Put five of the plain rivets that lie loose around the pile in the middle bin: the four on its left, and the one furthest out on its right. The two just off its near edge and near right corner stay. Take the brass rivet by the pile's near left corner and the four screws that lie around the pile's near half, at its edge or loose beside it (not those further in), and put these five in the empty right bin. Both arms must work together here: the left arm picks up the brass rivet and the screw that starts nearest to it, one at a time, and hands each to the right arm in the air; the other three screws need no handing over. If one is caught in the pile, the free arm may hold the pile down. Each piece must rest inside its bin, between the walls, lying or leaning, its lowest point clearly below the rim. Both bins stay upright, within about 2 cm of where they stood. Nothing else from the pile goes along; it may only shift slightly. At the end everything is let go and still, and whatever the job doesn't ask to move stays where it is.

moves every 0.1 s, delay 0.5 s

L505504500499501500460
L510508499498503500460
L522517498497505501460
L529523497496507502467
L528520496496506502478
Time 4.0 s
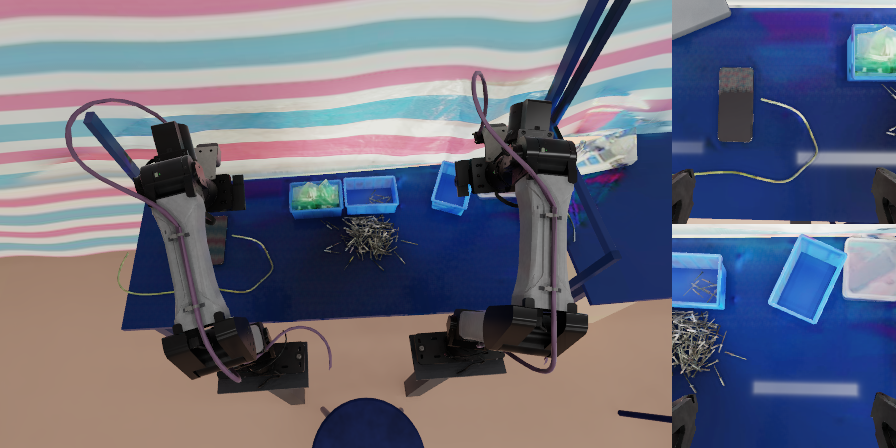C562 R570671365493588547599501511090 L433674357498590544600499507090

L527519497497505502494
L527520498498504502500
L531524497497505502500
L521516498498503502500
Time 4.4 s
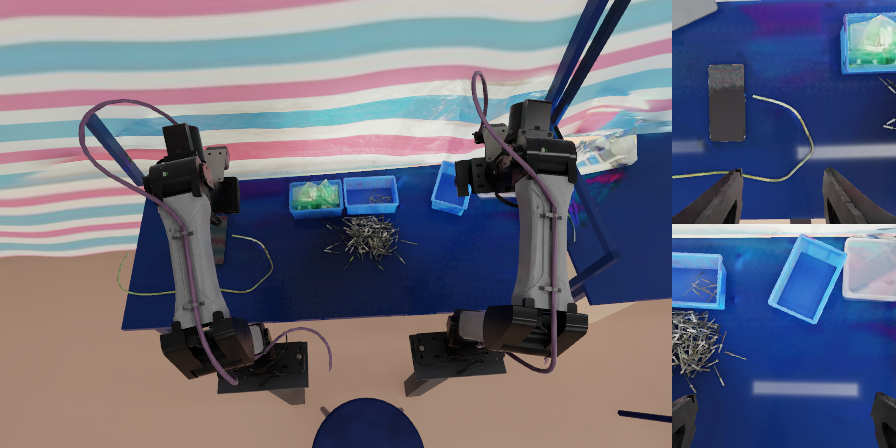C562 R570671365493588547599501511090 L437678357501591541600499502032

L521515499498502502500
L523518499498503502500
L530525497496505503500
L522521498496503502500
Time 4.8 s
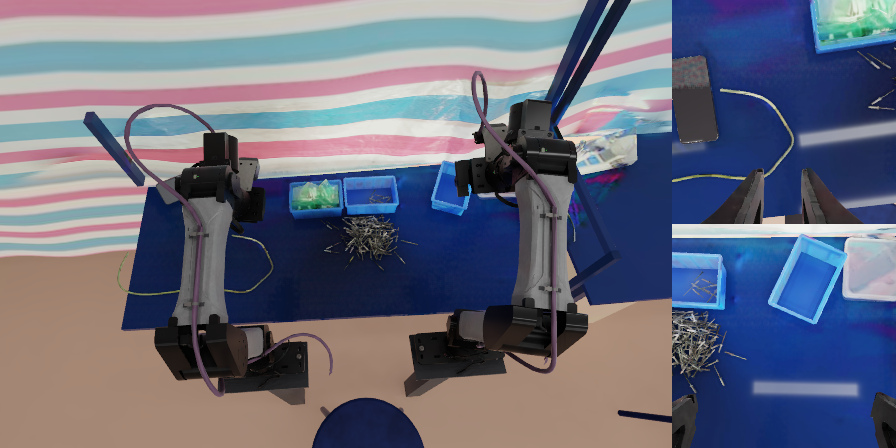C562 R570671365493588547599501511090 L449687356504594535600499491019

L522521500496503502500
L524523501496503502500
L530528499495506503500
L523522499495504502500
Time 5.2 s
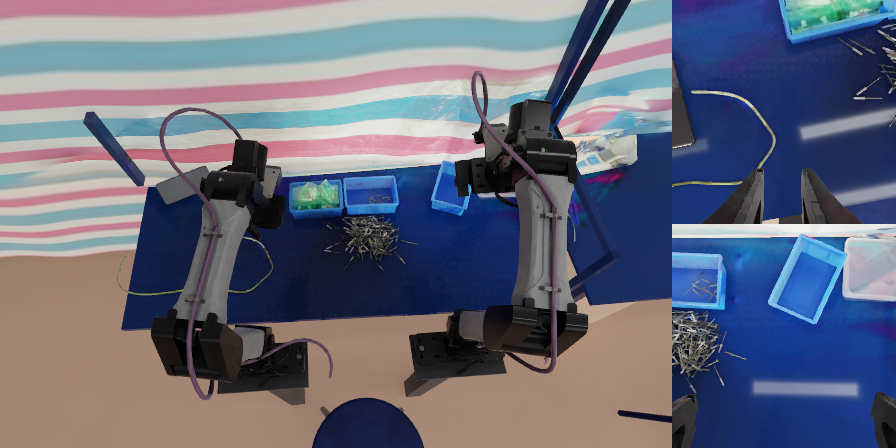C562 R570671365493588547599501511090 L458693356505595531599500484019

L522522499496503502500
L525522499496504502500
L531528497495506503500
L524523498495504503500
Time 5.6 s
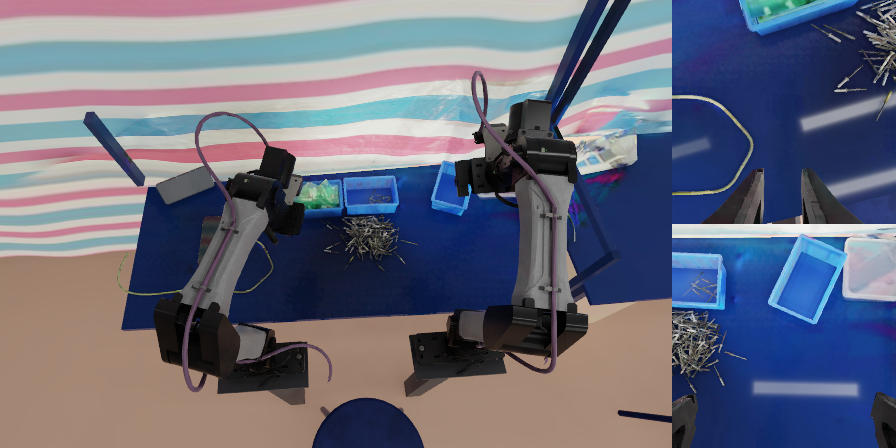C562 R570671365493588547599501511090 L467700355506596527597501476019

L522523498495504503500
L524523498496504502500
L530528497495506503500
L524523496495505502500
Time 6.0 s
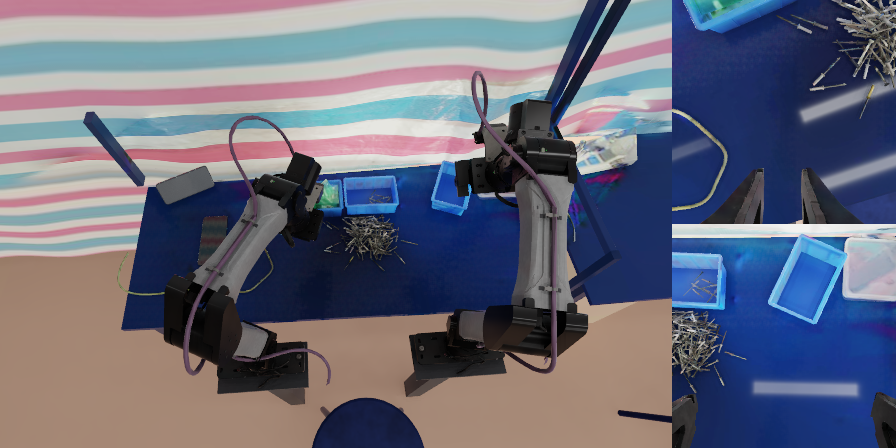C562 R570671365493588547599501511090 L476707355507597521595500469019

L523524497495505502500
L525524497494506502500
L531528496493508502500
L529529496494508502500
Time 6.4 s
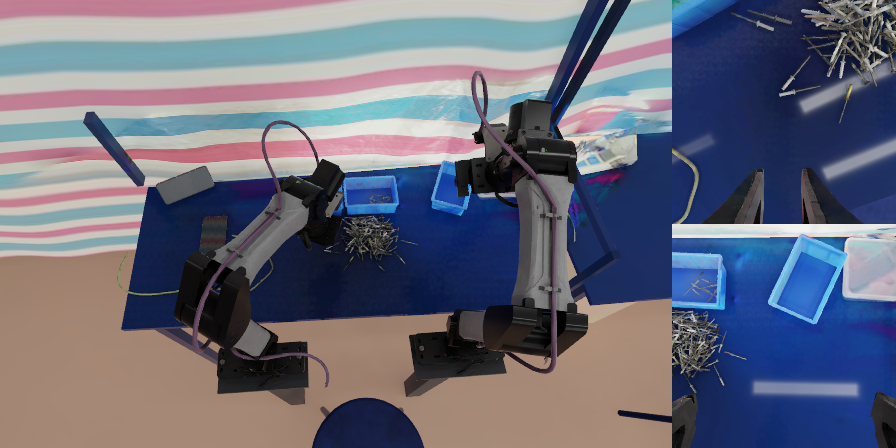C562 R570671365493588547599501511090 L485714355506598516592500462019

L524525498496506500500
L518520500497505500500
L512514500498503500500
L508514499498503500500
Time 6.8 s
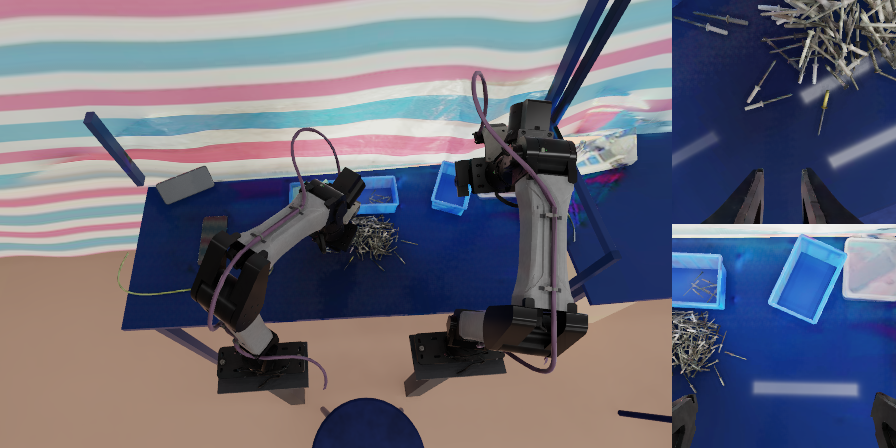C562 R570671365493588547599501511090 L493723354504599510589501454019

L506512499498503500500
L504514497497503501500
L502515495496503502500
L500513494496502502500
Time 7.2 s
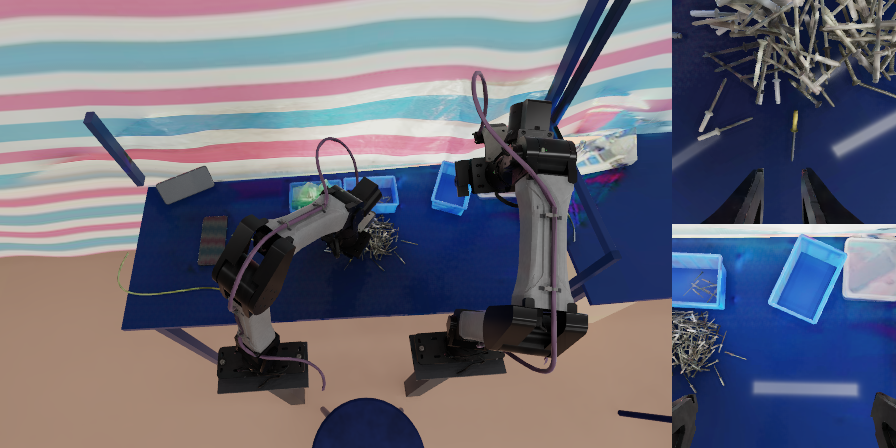C562 R570671365493588547599501511090 L500732353504600506586500449019

L499512494497502502500
L499513494497502502500
L498515493497502502500
L498514493497502502500
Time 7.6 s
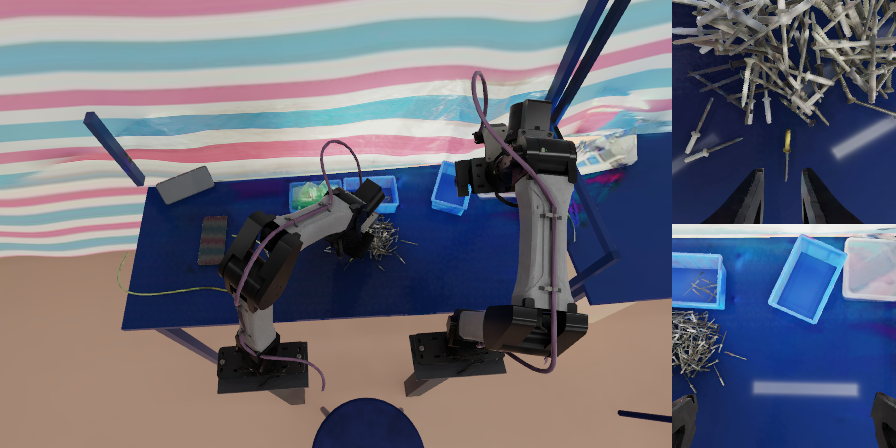C562 R570671365493588547599501511090 L502734355505600506585499448019

L498511493497502502500
L499507494497502502500
L498506494497502502500
L498506493496502502500
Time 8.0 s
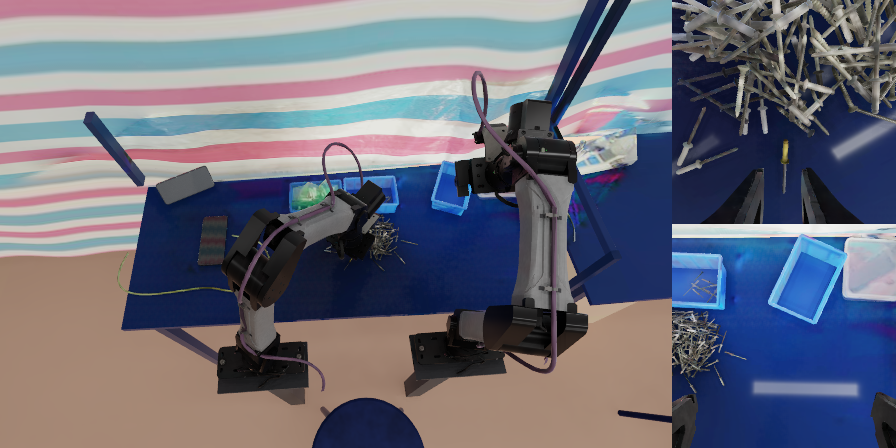C562 R570671365493588547599501511090 L503737355506600506585498448019

L498506493496502502500
L497506493496502503500
L497505493497501503500
L497505493497501502500
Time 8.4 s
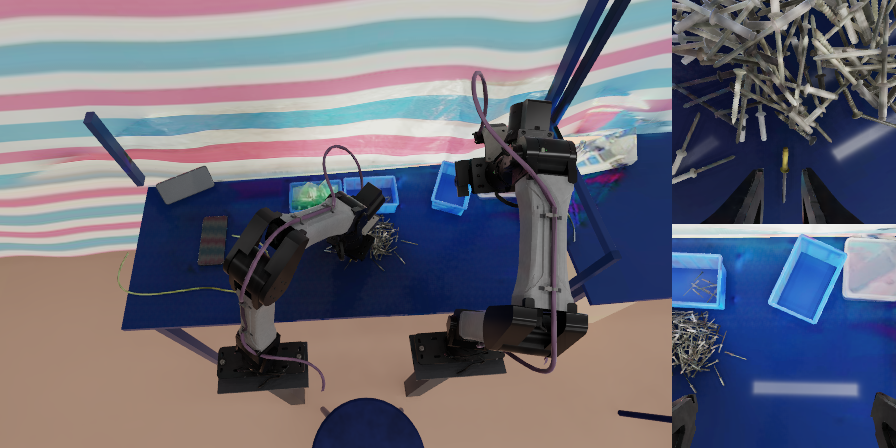C562 R570671365493588547599501511090 L503738355506600506585498447019

L497504493497501502500
L497504493497501502500
L497504493497501503500
L497504493497501503500
L497504493497501503500
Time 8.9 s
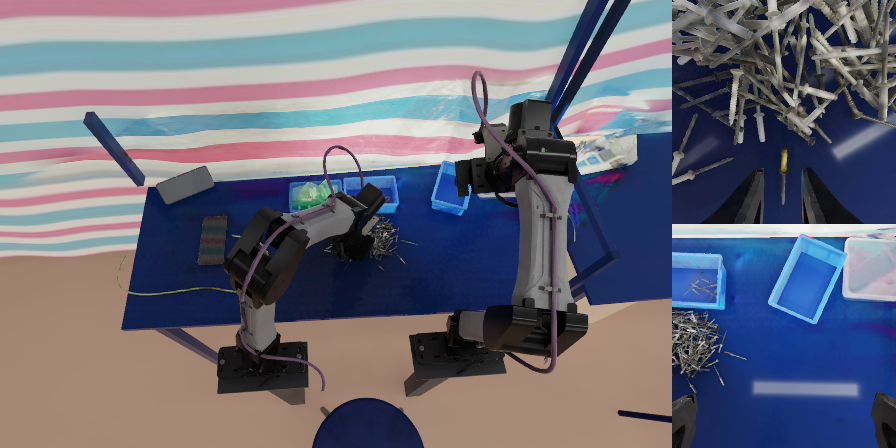C562 R570671365493588547599501511090 L503739355506600506585498447019

L497504493497501503500
L497504493497501502500
L496504494497501502500
L496503495497501502500
L496503495497501502500
L496503495497501502500
L496502495497500502500
L496502496497500502500
L497502496
L497502496
L497501497
L498501497
L498500497
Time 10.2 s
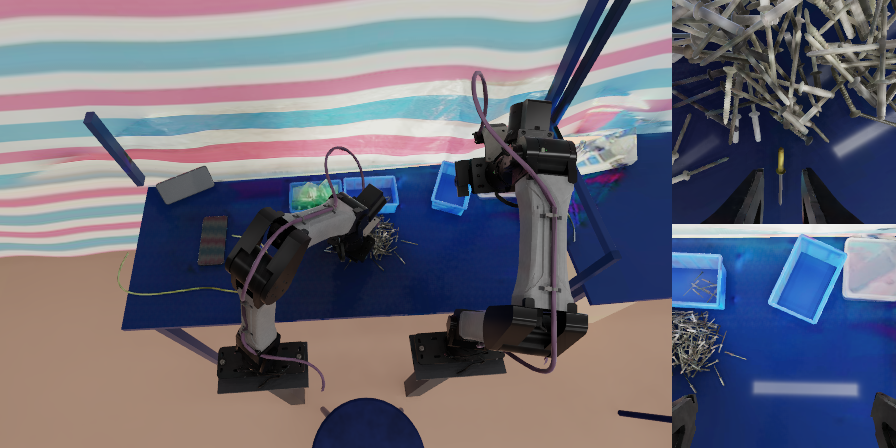C562 R570671365493588547599501511090 L503739354505600505584498446019

L496502495498501501500
L495505493498502502500
L495506492498503502500
L495507493497503502500
L496508495497502502500
L497508496497502502500
L497507496498501502500
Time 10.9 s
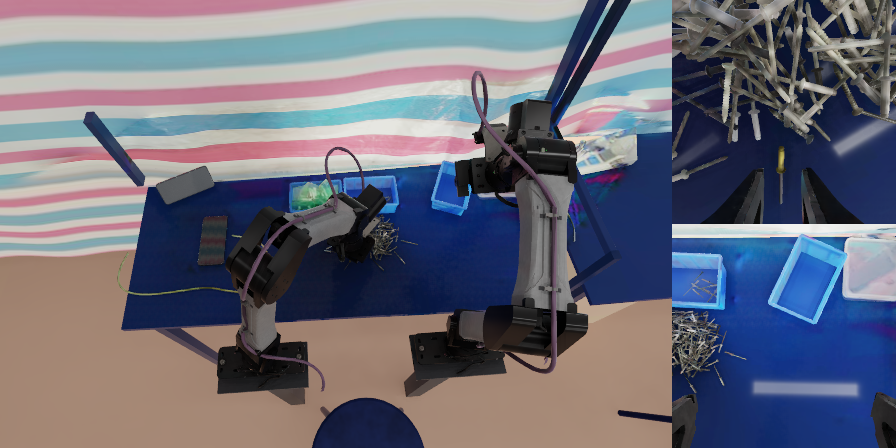C562 R570671365493588547599501511090 L503740354505600504584498446018

L498504497
L498502498
L498502497
L498502497
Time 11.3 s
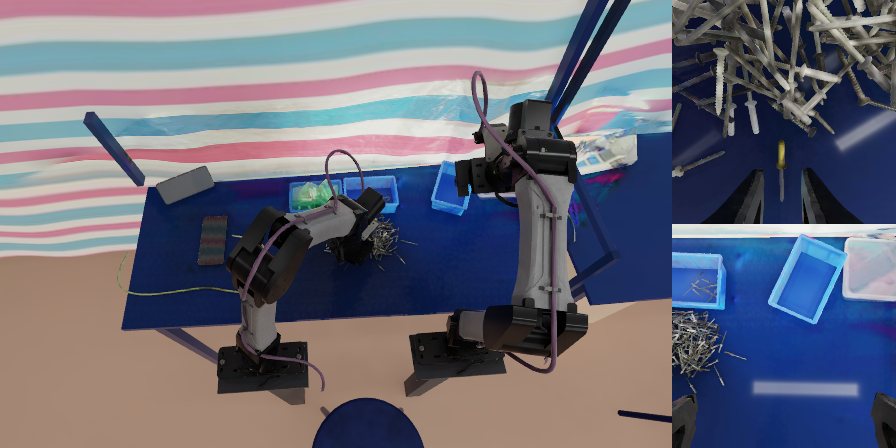C562 R570671365493588547599501511090 L502741353503600502584499445018

L498502497
L498502497
L498502497
L499502498
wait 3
L499503499
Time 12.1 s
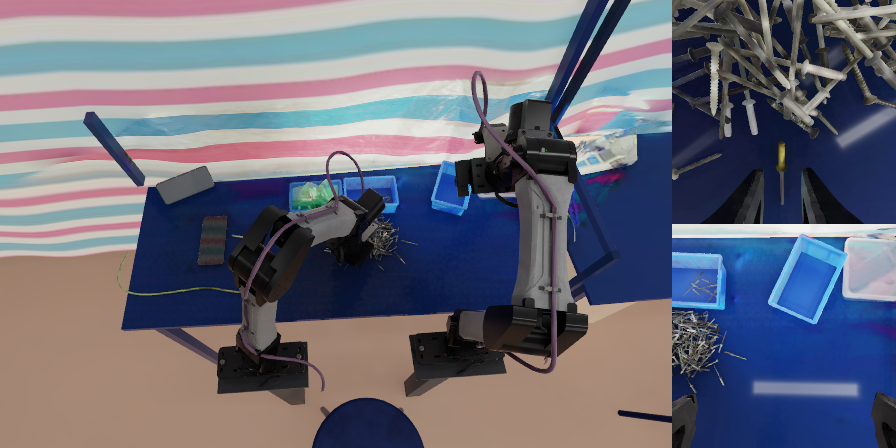C562 R570671365493588547599501511090 L502742352502600501583499445019

L498506498498500501500
L497508498498500502500
L497508498497500502500
L497508498498500502500
L498507498498500502500
L500500500500500500500
hold
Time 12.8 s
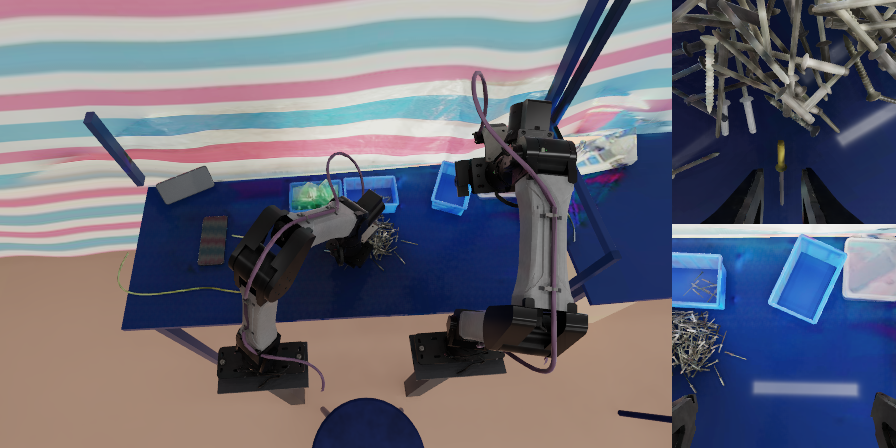C562 R570671365493588547599501511090 L501743352501600500583499445019

L500499500
L499498500
L499497500
L499496500
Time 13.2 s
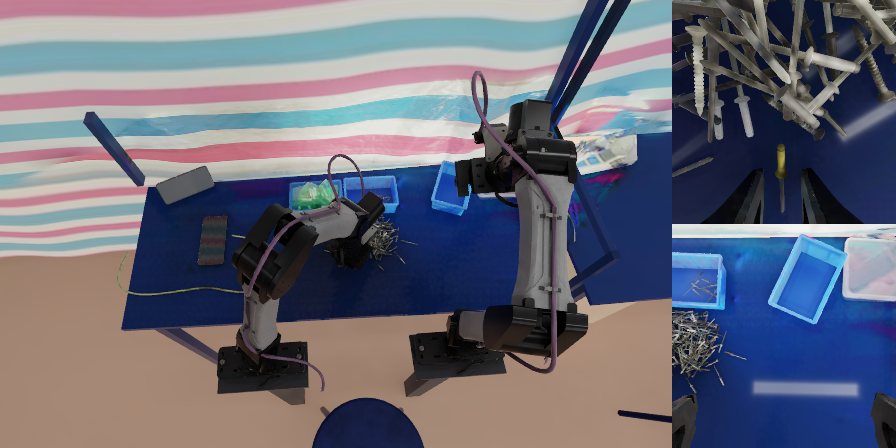C562 R570671365493588547599501511090 L501745351500600499583499444018

L499496500
L499498500500500500481
L499499499499500501481
L498500499499500501495
L498501499
L498500499
L499499499
L499495499
L499491500500500500497
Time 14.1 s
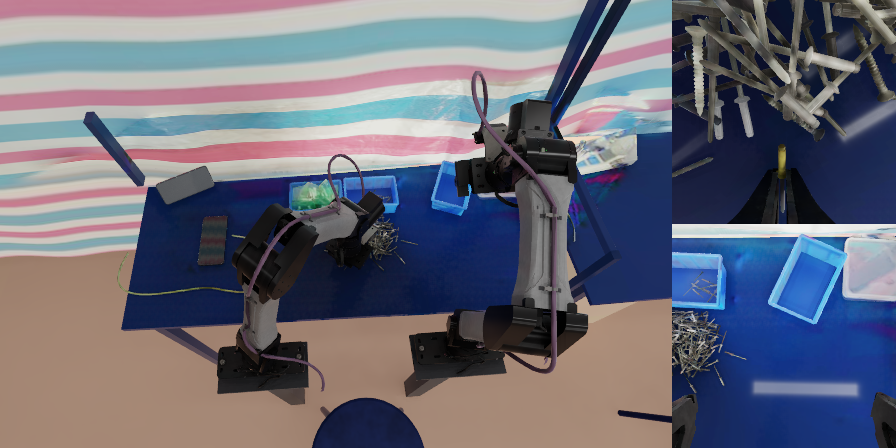C562 R570671365493588547599501511090 L501745351500600499583499444003

R497503499499500502460 L500484500499498497497
R495506499497499503460 L500477500497496493497
R487515497493498508460 L504465500495493487497
R479524495489497512469 L508455501495491482497
R472534493485496516479 L512455502494489478497
R466539491482496519494 L516461500493488477497
R473529492486497516500 L513473499493491483497
R472528491486497517500 L514478498493490482497
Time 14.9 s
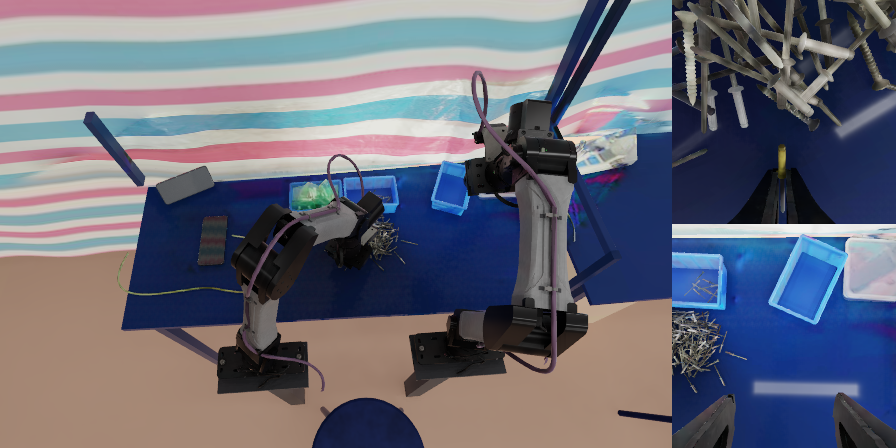C562 R570671365493588547599502511045 L501744350502600496583496445003

R470529490485497518500 L514478499492489480497
R474524491487497515500 L512479501495490483497
R472527492486497516500 L513480501495490481497
R469528491485497518500 L516480500494489479497
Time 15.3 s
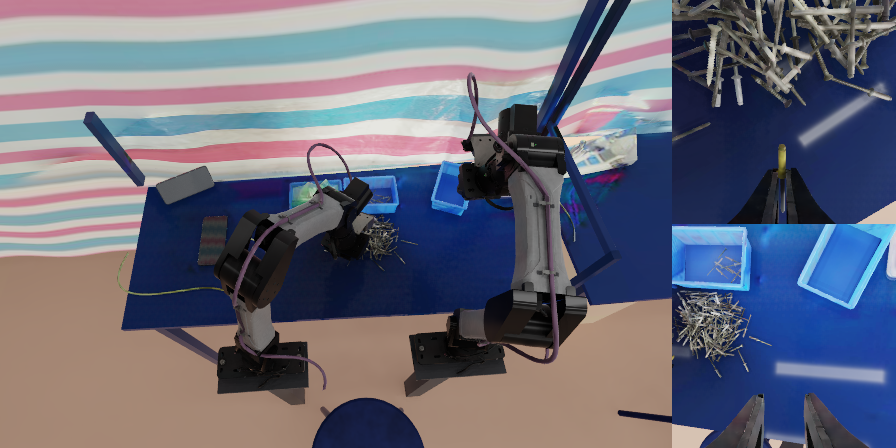C562 R563680364480591535598516514020 L503735350520598492586478453003

R474523491488497515500 L513482500495491483497
R472525493487497516500 L516481502495490481497
R469525493487497518500 L519480502495489479497
R474520494489498515500 L515482503496490482497
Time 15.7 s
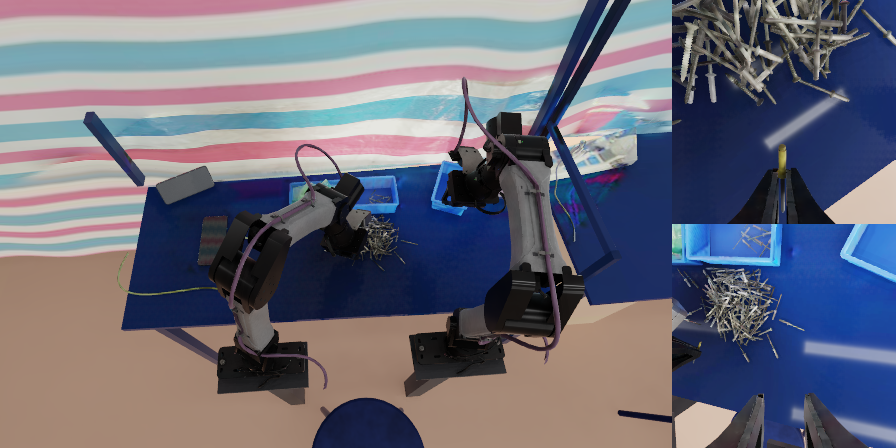C562 R557688363467591523594531514020 L506732349534593487585463462004

R472524493486497516500 L517480504496489480497
R470524493486497518500 L520478505496489478497
R466528490483496521500 L521477504495488476497
R466528489481496522500 L521476506495488476497
